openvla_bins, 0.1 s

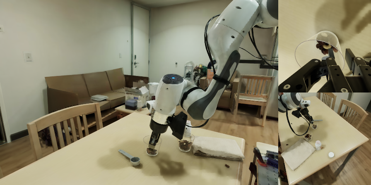R 60 240 750, -16 84 52, -34 45 -83, 26. Camera 471, 0 -97 -24

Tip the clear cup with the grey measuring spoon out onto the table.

128 128 128 128 128 128 75
